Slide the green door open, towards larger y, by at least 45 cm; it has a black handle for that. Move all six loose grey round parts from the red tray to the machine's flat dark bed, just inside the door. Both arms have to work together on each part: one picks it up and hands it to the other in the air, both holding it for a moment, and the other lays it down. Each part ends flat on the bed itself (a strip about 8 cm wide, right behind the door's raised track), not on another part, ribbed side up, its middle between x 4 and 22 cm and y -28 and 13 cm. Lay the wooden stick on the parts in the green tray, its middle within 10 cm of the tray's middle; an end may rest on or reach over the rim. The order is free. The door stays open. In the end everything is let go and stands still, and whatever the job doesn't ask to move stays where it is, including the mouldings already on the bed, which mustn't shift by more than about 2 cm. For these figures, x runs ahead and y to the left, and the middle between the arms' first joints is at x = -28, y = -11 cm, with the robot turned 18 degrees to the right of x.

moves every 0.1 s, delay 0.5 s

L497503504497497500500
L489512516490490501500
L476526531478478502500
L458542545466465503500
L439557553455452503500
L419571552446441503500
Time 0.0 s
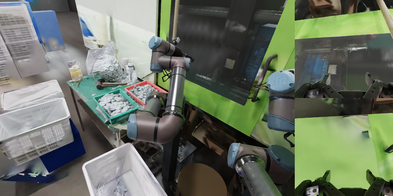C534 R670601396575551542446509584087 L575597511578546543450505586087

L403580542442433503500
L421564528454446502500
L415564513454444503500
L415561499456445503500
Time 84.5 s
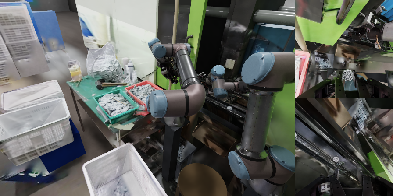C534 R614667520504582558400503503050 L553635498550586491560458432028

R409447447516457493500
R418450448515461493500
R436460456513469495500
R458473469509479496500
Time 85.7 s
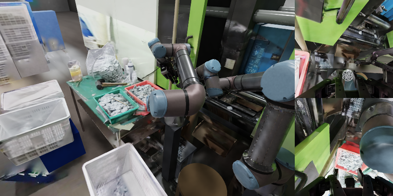C534 R558636495459567562437527428050 L553635498550586490560458432028

hold
hold
R496502505500500500495
R492502508500500500495
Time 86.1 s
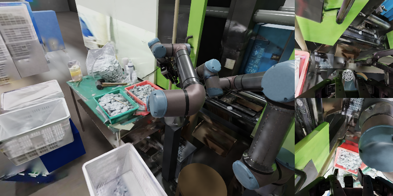C534 R557635495458567561437527427050 L553635498550586490560458432028

R488503512500500500491
R485503514501500500491
R487502512501500500495
R488502511501500500494
R488502510
R490501509
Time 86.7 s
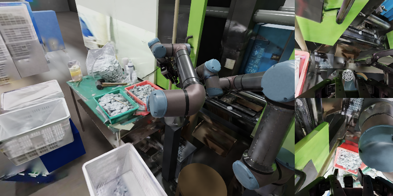C534 R557636495458567561437527427048 L553635498550586490560458432028

R492501508
R494500506
R496500504
R498500503500500500478
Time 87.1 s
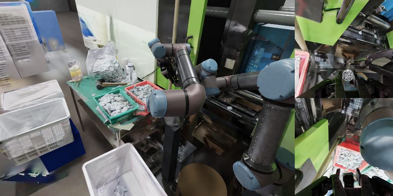C534 R554636498458567561437528427041 L553635498550586490560458432028

R498500502500500500478
R499500501500500500478
hold
R499501501500500500489
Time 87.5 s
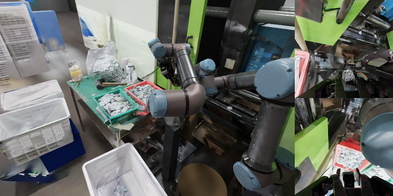C534 R552636499458567561437528427039 L553635498550586490560458432028

R500501500500500500489
R500500500500500500489
hold
hold
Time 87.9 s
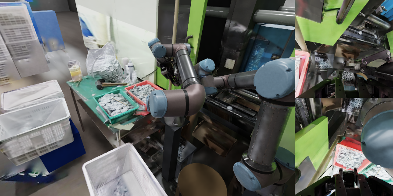C534 R551636500458567561437528427029 L553635498550586490560458432028

hold
L500500500500500500514
L500500500500500500510
L500500500500500500510
L500500500499500500510
L499497500
L497495501
L496492501
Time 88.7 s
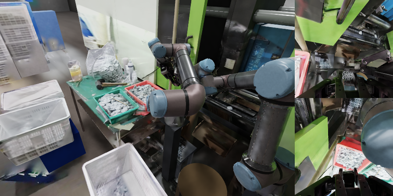C534 R551636500458567562437528427029 L553635498550586491560458432028

L495492501
L495492501
L495493502
L495494502
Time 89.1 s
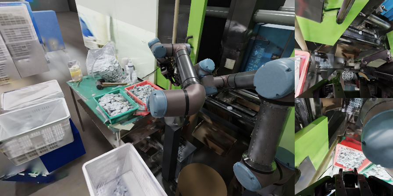C534 R551636500458567562437528427029 L553635498550586490560458432038

L495495502
L495495502
L495496502
L496496502
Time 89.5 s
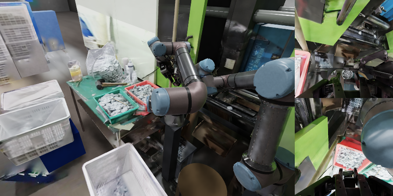C534 R551636500458567562437528427029 L552633498550586490560457432038

R501496499 L494494503
R502493497 L491492505
R502493497 L492493504
R502494498 L493495503
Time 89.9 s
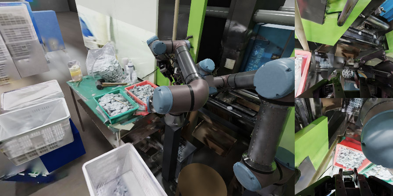C534 R551636500458567561437528427029 L551632499550586490560457432038

R501497499 L496497502
L498499501
L499499501
hold
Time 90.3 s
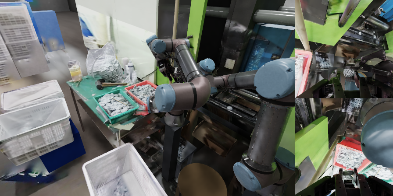C534 R551636500458567562437528427029 L549631499550586490560457432038

hold
hold
hold
hold
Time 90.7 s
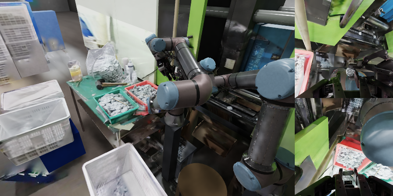C534 R552635499458567562437528427029 L548630500550586490560457432038

R503501502499502500490
R510506507497506501490
R522513514494513502490
R537523522491521503490
R553533530488529505490
R569541536486537506490
R583548539485544507490
R595553539484550508490
R604556537485554508490
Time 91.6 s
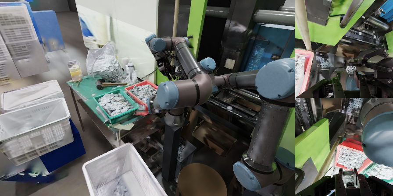C534 R554636500460568562434526430029 L548629500550586490560457432038

R610556533486557509490
R614556527488558508490
R614553521490558508490
R611550515492557506490
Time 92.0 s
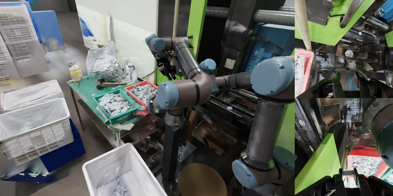C534 R569645508475573563416515449029 L548629500550586490560457432038

R605546509495554505490
R596540504497549504490
R584534500498542503490
R568527498499534502490
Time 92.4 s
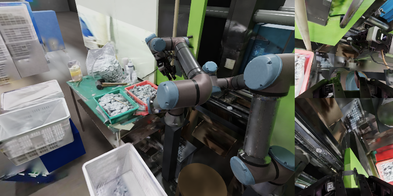C534 R595658517498580560401505491029 L548629500550586490560457432038

R550520498499525501490
R532513498500516500490
R518508499500510500490
R509505499500505500490
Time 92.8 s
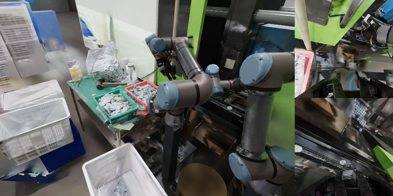C534 R620669520520583552406501535029 L548629500550586490560457432038

R505503500
R502502500
R501502500
hold
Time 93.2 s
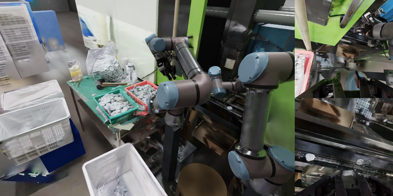C534 R633674519530584545417500556029 L548630500550586490560457432038

hold
hold
hold
hold
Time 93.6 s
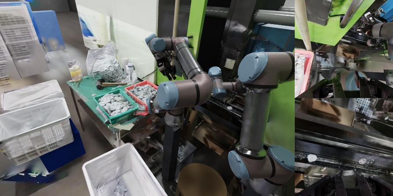C534 R635674519532584544419500558029 L548630500550586490560457432038

hold
L498502502
L495508508500498502500
L490518517499495504500
L483530527498491507500
L476542537497487510500
L470553545497484512500
L466562551497480514500
L462570554498477516500
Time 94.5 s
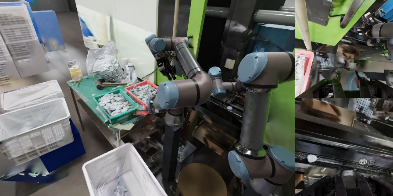C534 R635675519532584544419500559029 L548630501549586490561458433038

L460575554498475517500
L459578551499473517500
L459578546500471516500
L460575541501470516500
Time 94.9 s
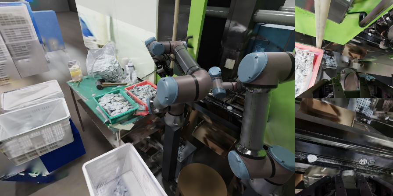C534 R635675519532584544419500559029 L543639509544590493570461440038

L462571534502471515500
L465564528503472513500
L469557521503474512500
L473548515504477510500
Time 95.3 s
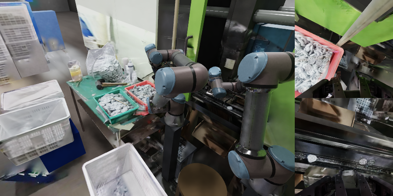C534 R635675519532584544419500559029 L534656522532595499585471456038

L479538510503481508500
L484527507503486506500
L490517504502491503500
L494510502501495502500
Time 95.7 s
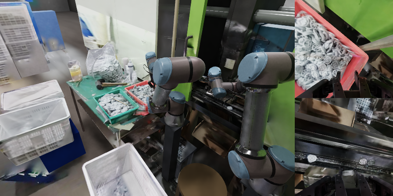C534 R635675519532584544419500559029 L524674531519598506596483478038

L497505501
L498502500
hold
hold
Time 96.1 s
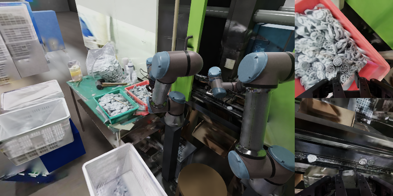C534 R635675519532584544419500559029 L519683534511599512599490494038

hold
R499504504500503500490 L500506501
R497508507500506500490 L501511501
R496512511500509500490 L502516502499500501500
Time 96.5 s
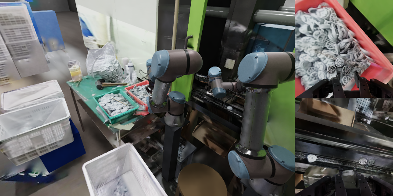C534 R635675519532584544419500559029 L518685534509599513600491497038

R495517512499511500490 L502519502
R494518514499512500490 L502520502
R494519514499512500490 L502520502
R494519515499512500490 L502517502
R494519515500512499490 L502514502
R496520514500511499490 L501512501
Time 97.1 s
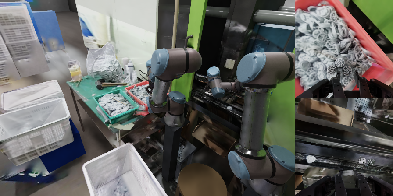C534 R635675520533584544421499561029 L518687534509599513600491497038

R497520514500510499490 L501510501
R499521513500509500490 L501508501
R501522512499507500490 L501507501
R504522511499505500490 L501505501
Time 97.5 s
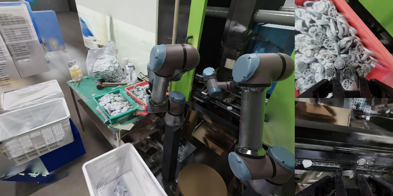C534 R633679524537584540427500568029 L518691535508599512600492497038

R506523510499503500490 L501503501
R507521508 L501502500499500501481
R509519507 L500501500499500501481
R508516506 L500500500499500500481
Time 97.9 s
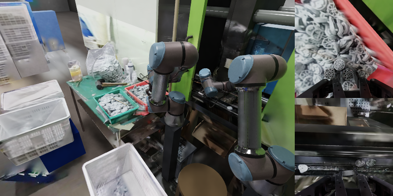C534 R632684527541584536434500575029 L519695535508599512600492497038

R507513505
R505511504 L500500500500500500490
R504509503 L500500500500500500490
R503506502 L500497500500500500490
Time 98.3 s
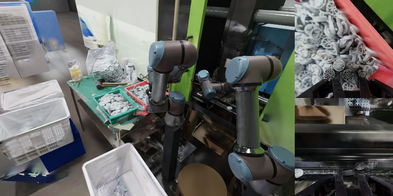C534 R633689530542584535436500577029 L519696535508599512600492497038

R503505502 L500494500
R502503501500500500514 L500488499
R502502501500500500508 L499483500
R501502500500500500508 L499479499
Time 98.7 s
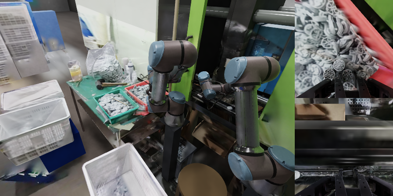C534 R634692531542584534437500577029 L519696535508599511600493497029

R501502500500500500508 L498477499
R501502500 L498476498
R501502499 L498476498
R499499498 L501477497500502499490
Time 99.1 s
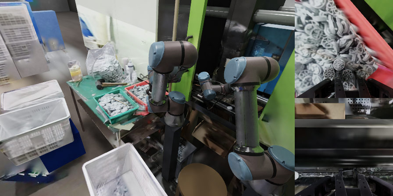C534 R635693532542584535437500577029 L519695535508599511600493497029

R498496497 L505477497500504498490
R495491496 L509478497500506497490
R493486494 L512479496500508496490
R491481493 L513480496500509496490
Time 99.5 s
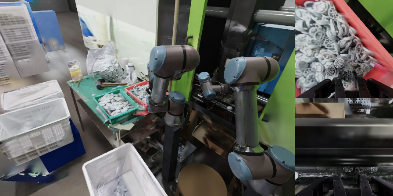C534 R635693532542584535437500577037 L518690535508599511600493497029

R491480492 L514480496499510496490
R492479491500499500500 L515480495499510496490
R493478490500497500500 L515480495499510495490
R495478489500495500513 L515480494500509495490
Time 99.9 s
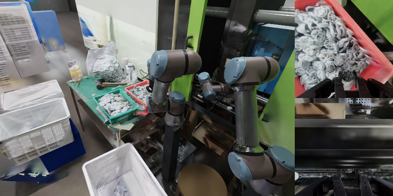C534 R635693531542584534437500577037 L519685534509599510600492495029

R497478488500493500513 L515480494500509495490
R499479487500492500513 L514481493500509495490
R502479486500490500513 L514481493500509496490
R504479486500490500500 L514481492500509496490
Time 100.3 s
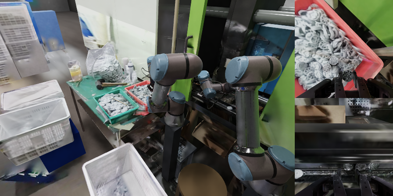C534 R633689530542584534437500577037 L522681533513599509599488488029

R505480486501489500500 L514481492500508496490
R505480486501489500500 L514480492500508496490
R506480486501488500500 L514480492500508495490
R506481485501488500500 L513480491500508495490
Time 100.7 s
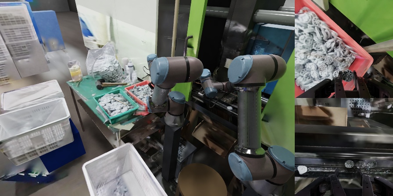C534 R632684527540584536433500574049 L526676531518598506597484480029

R506481485500488500500 L513481491500508495490
R504485489500491500500 L510485493500506497490
R503488492500494500500 L507490495500504498490
R501492496500497500500 L504493498
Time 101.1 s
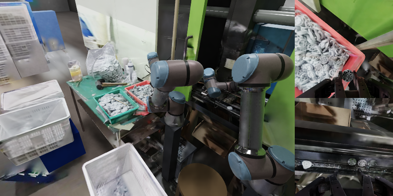C534 R633680523537584540426500568050 L529671529521598505594481473029

R500495498 L502496499
R500496499 L501497500
R500497500 L501498501
R500497500
